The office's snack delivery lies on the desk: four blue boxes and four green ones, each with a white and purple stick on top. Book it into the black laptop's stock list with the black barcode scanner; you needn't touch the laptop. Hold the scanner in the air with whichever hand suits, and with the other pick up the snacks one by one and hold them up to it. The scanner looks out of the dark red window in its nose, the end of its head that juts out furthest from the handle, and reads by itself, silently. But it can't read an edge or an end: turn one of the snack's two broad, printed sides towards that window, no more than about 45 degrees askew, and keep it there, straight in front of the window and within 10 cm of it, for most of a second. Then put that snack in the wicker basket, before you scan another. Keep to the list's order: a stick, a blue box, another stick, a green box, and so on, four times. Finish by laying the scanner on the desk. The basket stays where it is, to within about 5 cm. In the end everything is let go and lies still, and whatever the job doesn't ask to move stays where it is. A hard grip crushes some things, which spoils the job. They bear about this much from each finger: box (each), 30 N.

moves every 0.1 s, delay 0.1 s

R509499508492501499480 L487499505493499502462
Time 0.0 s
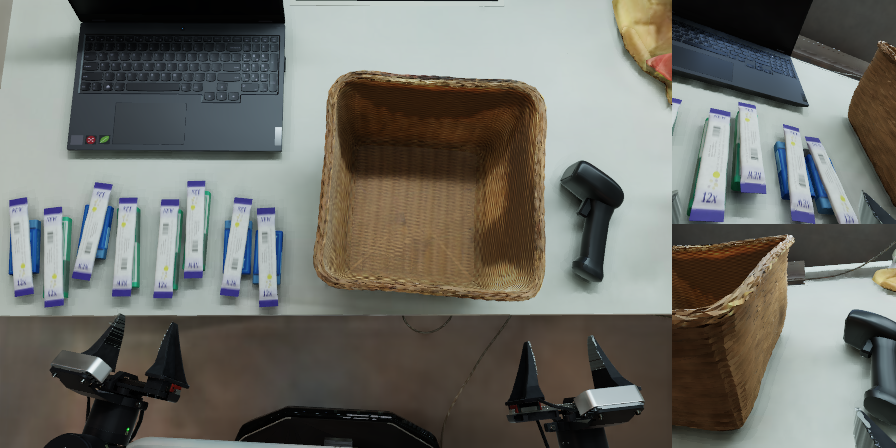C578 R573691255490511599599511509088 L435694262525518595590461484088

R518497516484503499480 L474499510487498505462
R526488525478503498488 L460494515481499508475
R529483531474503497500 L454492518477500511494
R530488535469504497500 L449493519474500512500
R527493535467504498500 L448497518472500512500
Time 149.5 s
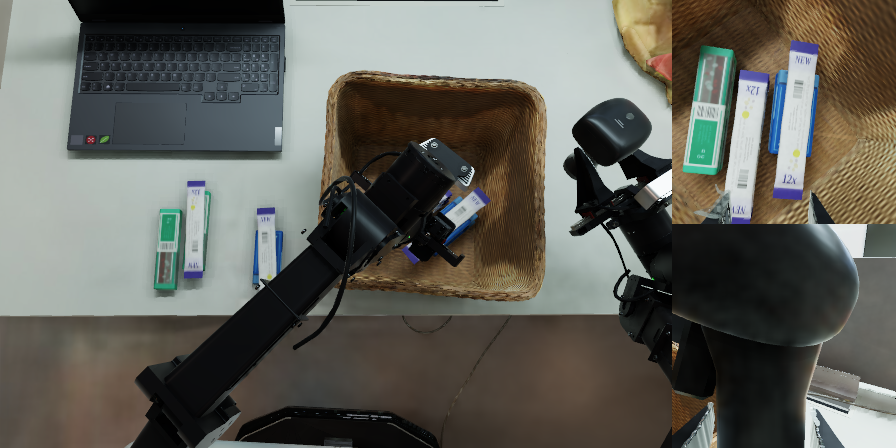C578 R580670318448484584585497552046 L527687296538589526573489432037

L438467494503484502500
L435472493503484502500
L433484494504483502519
L432493495504483501519
L433506496504484501512
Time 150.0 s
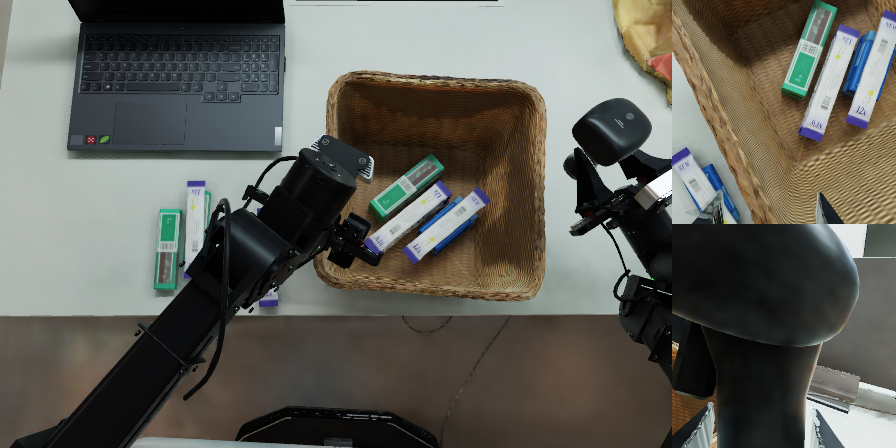C578 R580670318448484584585497552046 L496675293526590535587494451050

L434513497505484501500
L438522498505485501500
L440527498505485500500
L443532499505486500500
L444535499505487501500
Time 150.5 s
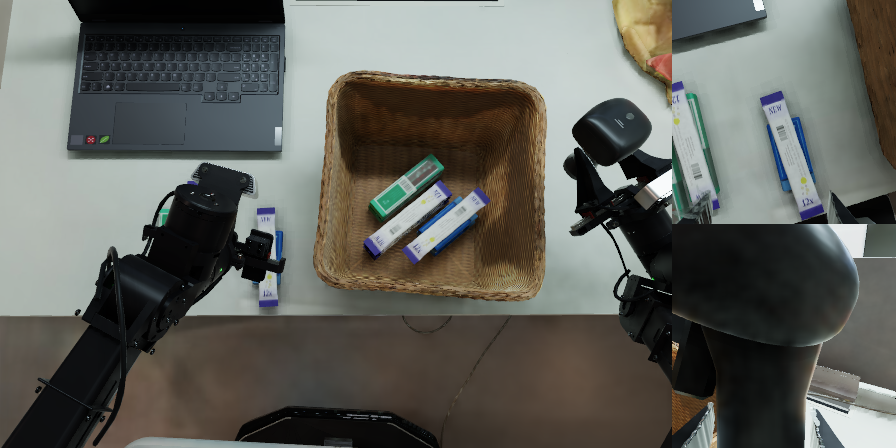C578 R580670318448484584585497552046 L464686290515589543596496474056

L446538500505488501500
L447540500505488501500
L454539501504490501500
L460538501504492500500
L474531503504495500500
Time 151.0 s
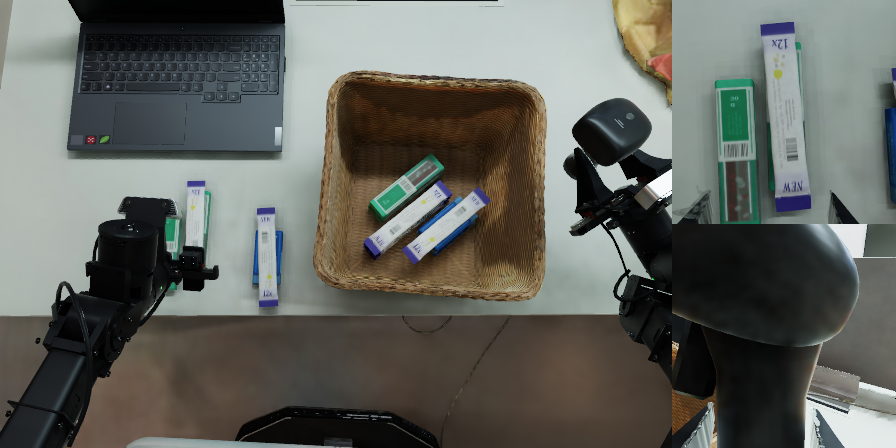C578 R580670318448484584585497552046 L438706288504589546600499494056

L485526504504497500500
L495512506504499500500
L499505504
L500499504
L500500503
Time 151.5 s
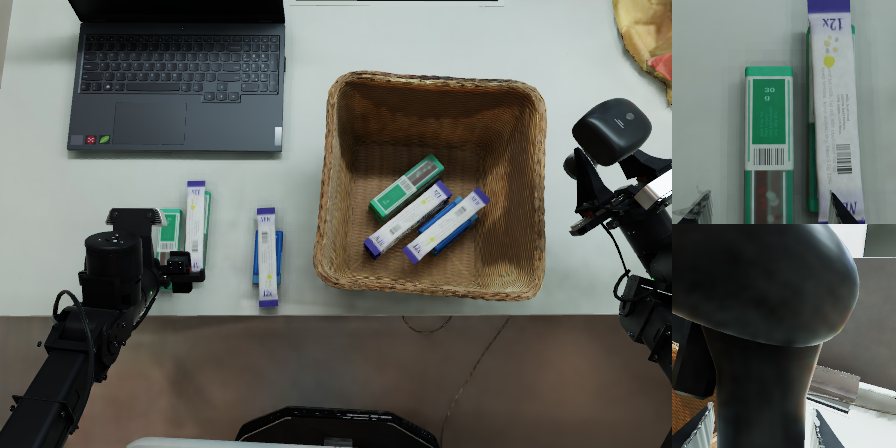C578 R580670318448484584585497552046 L433715289502587549600499498056

hold
hold
hold
hold
hold
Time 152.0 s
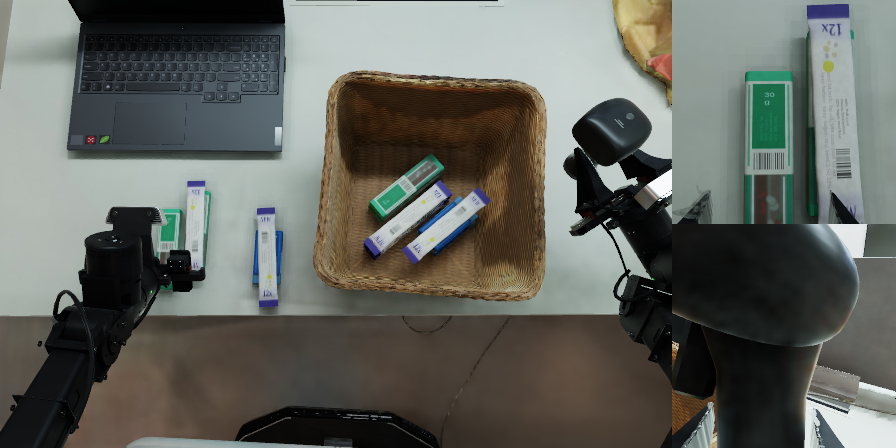C578 R580670318448484584585497552046 L433714289502587550600499498056

hold
L497509508500500500487
L494517515500499500487
L495521513500499500492
L498519508
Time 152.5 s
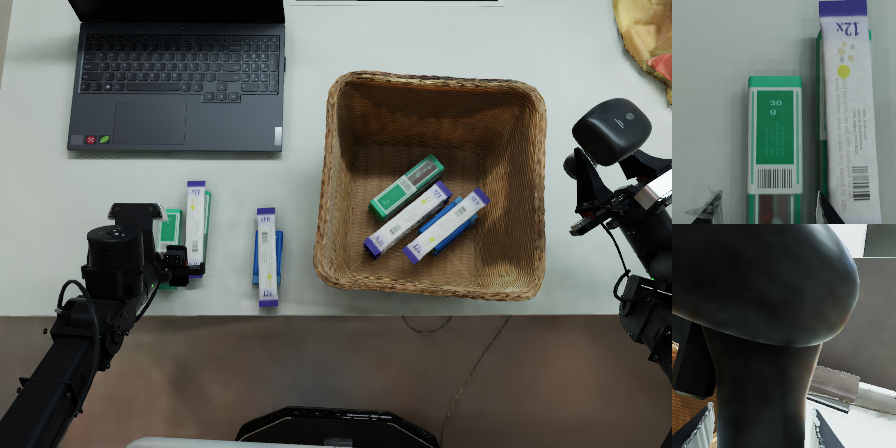C578 R580670318448484584585497552046 L431719292501587549600499499045

L500514504
L500510502
L501507502
L501507501
L500504501501500500481
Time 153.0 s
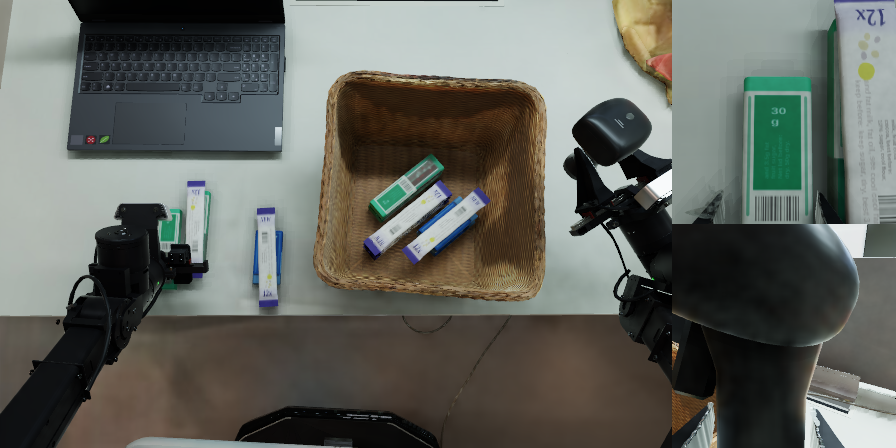C578 R580670318448484584585497552046 L431726293502587549600499499044

L500502501501500500481
L500500501500500500489
L500500500500500500493
L500500500500500500493
L500500500500500500493
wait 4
L500483500501501500490
L500466499502501499490
